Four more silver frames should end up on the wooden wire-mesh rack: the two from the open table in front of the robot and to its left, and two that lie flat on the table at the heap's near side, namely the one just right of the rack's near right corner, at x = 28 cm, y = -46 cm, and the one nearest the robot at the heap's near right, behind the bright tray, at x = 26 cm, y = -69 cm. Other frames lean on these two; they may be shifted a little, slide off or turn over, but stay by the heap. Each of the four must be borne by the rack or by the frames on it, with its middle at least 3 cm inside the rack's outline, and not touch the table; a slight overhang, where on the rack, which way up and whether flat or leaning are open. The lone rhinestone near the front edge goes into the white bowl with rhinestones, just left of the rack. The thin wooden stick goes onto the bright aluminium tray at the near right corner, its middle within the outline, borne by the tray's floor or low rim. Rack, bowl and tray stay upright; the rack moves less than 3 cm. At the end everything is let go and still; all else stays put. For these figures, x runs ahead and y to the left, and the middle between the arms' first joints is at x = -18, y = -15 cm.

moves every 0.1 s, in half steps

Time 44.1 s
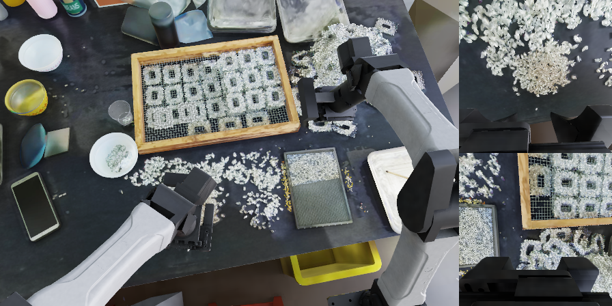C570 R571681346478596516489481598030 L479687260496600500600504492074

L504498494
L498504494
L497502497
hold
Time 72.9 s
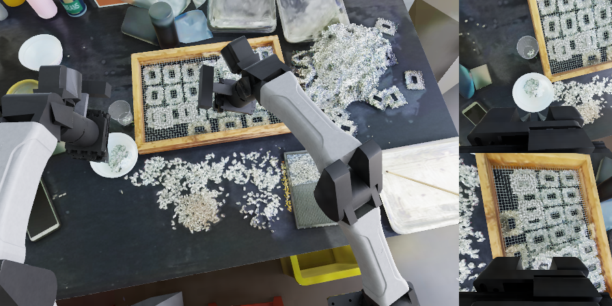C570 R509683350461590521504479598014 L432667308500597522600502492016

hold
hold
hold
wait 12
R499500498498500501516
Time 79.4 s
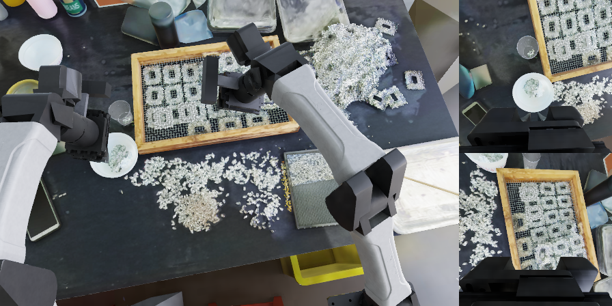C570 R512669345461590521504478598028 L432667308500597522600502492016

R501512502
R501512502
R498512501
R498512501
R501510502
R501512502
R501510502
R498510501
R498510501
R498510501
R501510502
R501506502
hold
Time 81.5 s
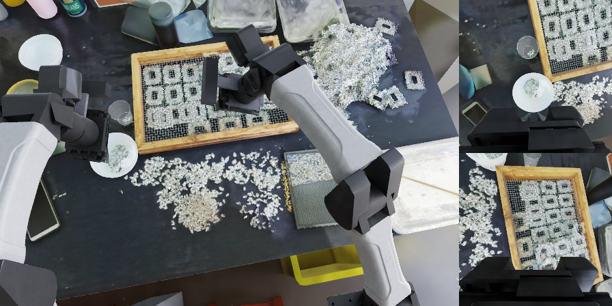C570 R512670345461590521504479598028 L432667308500597522600502492016

hold
hold
hold
hold
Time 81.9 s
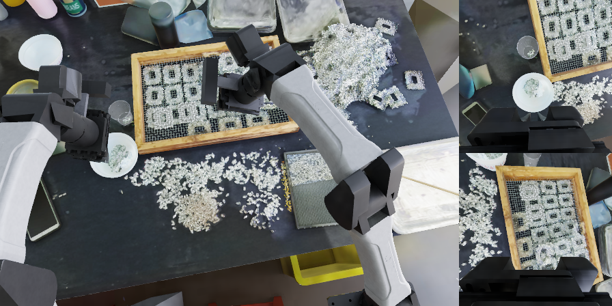C570 R512670345461590521504479598028 L432667308500597522600502492016

done
